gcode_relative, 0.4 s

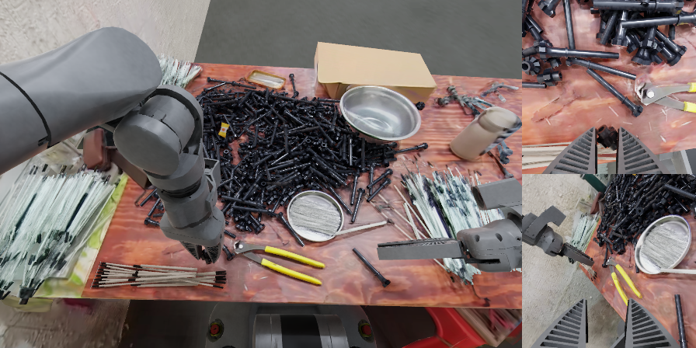R 499 -134 136, 6 90 -44, 40 -43 -81, 49. L 516 208 55, -13 3 -99, -21 -98 0, 25. Camera 355 89 589, 57 1 -82, 0 -100 -1

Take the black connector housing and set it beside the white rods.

T1 G91 G1 X0.0 Y0.0 Z0.0 A0.0 B0.0 C0.0 S50.5
T2 G91 G1 X-0.7 Y1.3 Z1.0 A0.0 B0.0 C0.0 S18.2
